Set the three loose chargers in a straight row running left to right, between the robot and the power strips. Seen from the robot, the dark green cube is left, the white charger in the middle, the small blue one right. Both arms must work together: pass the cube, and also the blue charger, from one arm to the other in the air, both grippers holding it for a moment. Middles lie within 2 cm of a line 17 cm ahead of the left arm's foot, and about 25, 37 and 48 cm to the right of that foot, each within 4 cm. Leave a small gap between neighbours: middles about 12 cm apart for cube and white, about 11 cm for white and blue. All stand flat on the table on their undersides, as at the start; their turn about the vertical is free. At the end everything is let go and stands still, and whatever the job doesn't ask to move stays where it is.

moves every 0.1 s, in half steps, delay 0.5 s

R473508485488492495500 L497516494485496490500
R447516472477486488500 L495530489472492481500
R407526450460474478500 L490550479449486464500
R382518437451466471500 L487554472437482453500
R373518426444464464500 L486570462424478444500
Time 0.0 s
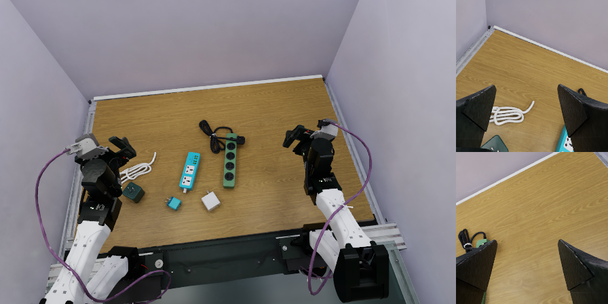C561 R560700378500521598593536492083 L406681358465509593589473537083

R376536416434466457500 L491594453412478436500
R381556409429466452500 L498610441403478431500
R386560403427468450500 L503608434401478429500
R388552404429470452500 L509598431403476429500
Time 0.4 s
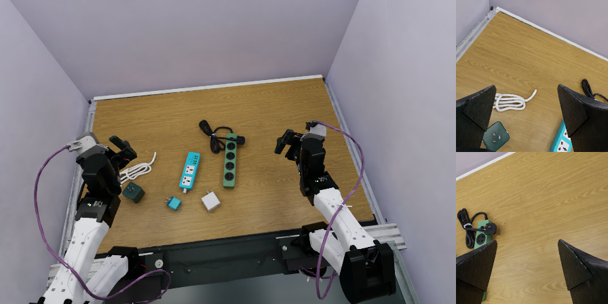C561 R549705374490535593595531499083 L405686357463526589585472544083

R386546403430470454500 L514590429405476429500
R384542403430468456500 L518584429411478432500
R382540399428466456500 L517578431416478435500
R384540395428466458500 L520566442433482447500
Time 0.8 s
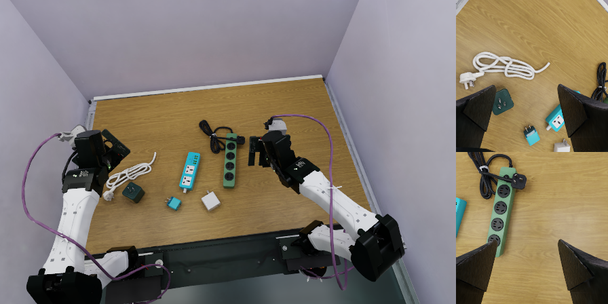C561 R523709362476563574597515518083 L401698354466569564571473566083

R391540394430464460500 L519554454448486456500
R422542403439472465500 L519532470469492473500
R448540418449476470500 L516516484484494482500
R484530440464486478500 L511500491493498491500
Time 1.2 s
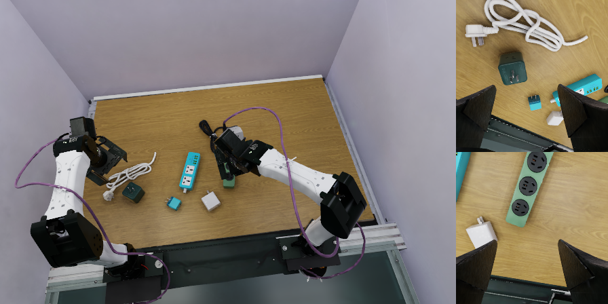C561 R500718350481588543594502535083 L399714347487597521554489583083

R502518460477490486500 L509494493497498494500
R513502475487494491500 L507494491496498496500
R510492483492496495500 L507494491496498496500
R507492487494496495500 L507494491494498495500
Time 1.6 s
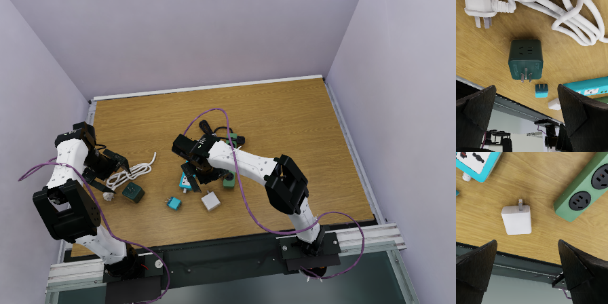C561 R478728339492599512586501551083 L400726341505600495548502588083

R507492489496496496500 L507494491494498495500
R507492489496496496500 L505494490494498495500
R507492489496496496500 L505496492
R505492490496496496500 L502496496
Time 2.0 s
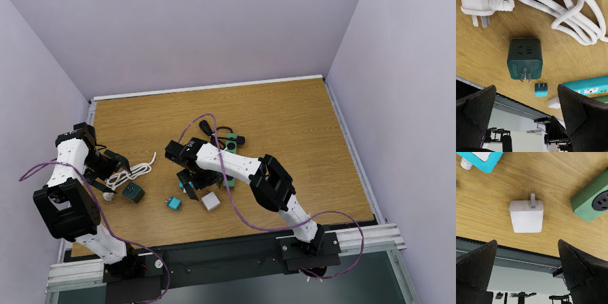C561 R477732334498600501584501554083 L401726341507600495547501588083

R503494492
R500496496 L498498504
L497498506
L497498506
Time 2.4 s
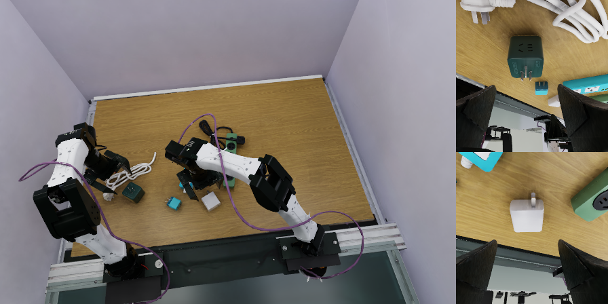C561 R477732334499600501584501554083 L401726340508599493547502588083

hold
hold
hold
hold
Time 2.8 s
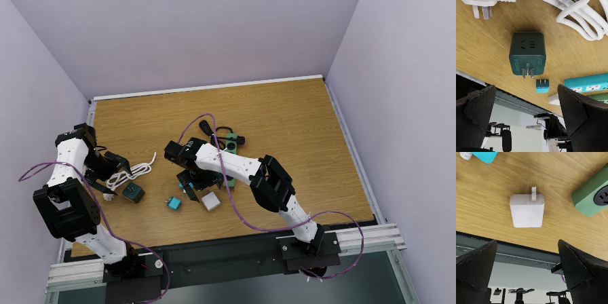C561 R478731333500600500583500555083 L402725340509599492547503588083

hold
R498518500 L500520498
R498536496 L502538498502502500500
R501560492 L504564496
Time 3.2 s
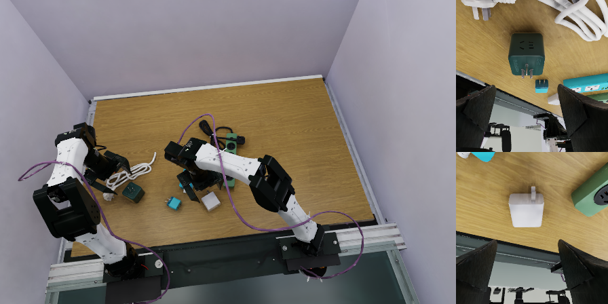C561 R478731333500600499583500555083 L402725340509599492547503588083

R503580490 L507584491500504500500
R501582492 L507588495
R494576499 L504584500
R492560503504504504500 L500566504
R492546503503504506500 L500550504
R494528501502504504500 L500532502
R498518500 L502522498
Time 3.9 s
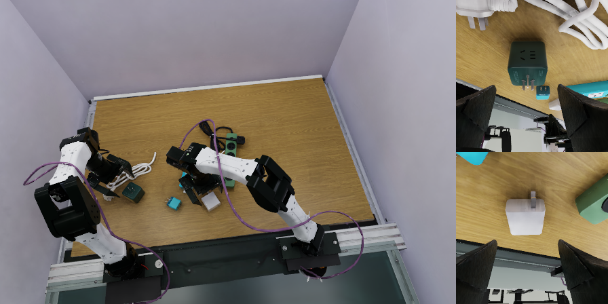C561 R479738331502600498583499556083 L402732339509599492547503588083

R498512500 L505518492
R502512498 L505516490
R502512498 L507516487
R502512498 L507516487
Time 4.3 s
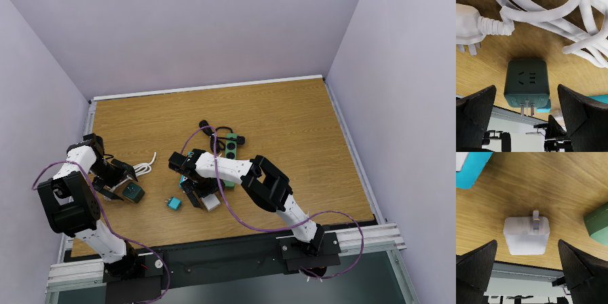C561 R478746331501600499583500556083 L402740340509599493547502588083

R504512496 L505512488
R504510496 L503506494
R502506498
hold
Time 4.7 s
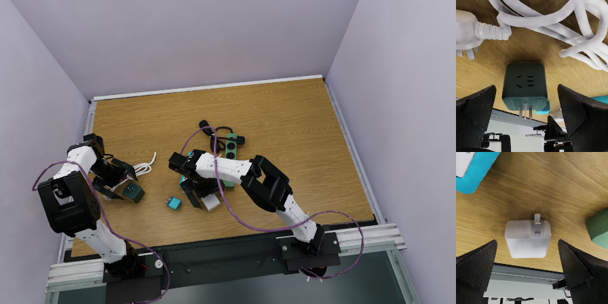C561 R478747332500600499583500556083 L401741340509599494547501588083

hold
hold
hold
R502498500500500500460 L500500498500502500460
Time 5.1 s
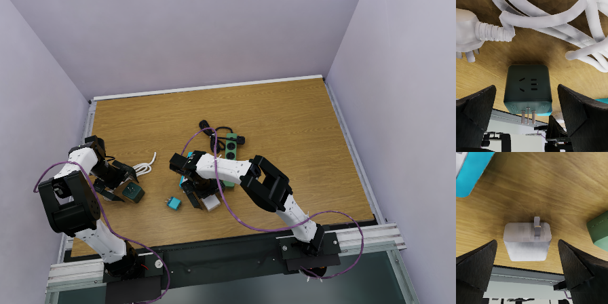C561 R478748331500600499583500555083 L402743339509599492547502588083

R502498500500500500460 L500500500500500500460
R502498500500500500460 L500500500500500500460
R502498500500500500460 L500500500500500500460
R502498500500500500460 L500500500500500500460
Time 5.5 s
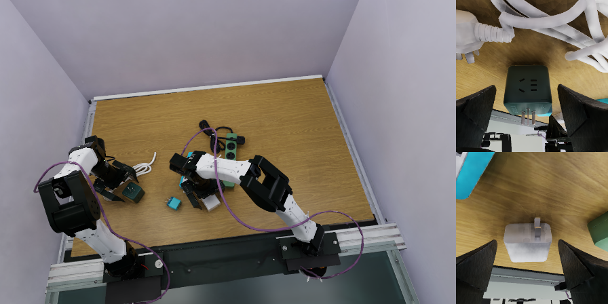C561 R478748331500600499584500555083 L402743339509599493547502588083

R502498500500500500460 L500500500500500500460
R508482499500496500490 L508480503504498498490
R514466498 L513460507508496499490
R543450493500484500490 L544432525529486493490
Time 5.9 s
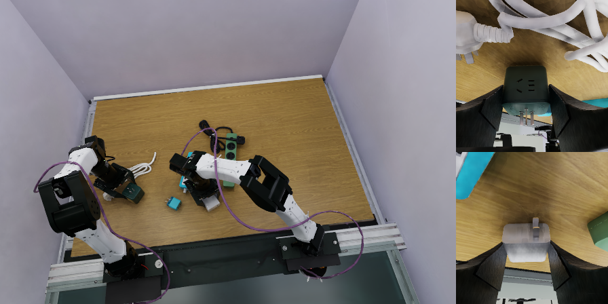C561 R478748331500600499584500555053 L402743339509599493547502588057

R572436488500474500490 L572406542547476489490
R601438481502462502490 L610390566574460482490
R610446486503454506490 L631390588591448474490
R593476494503458508490 L644398606604442467490
R566504505505464509490 L644396622611438462490
R525522513505474511490 L632392635611436462490
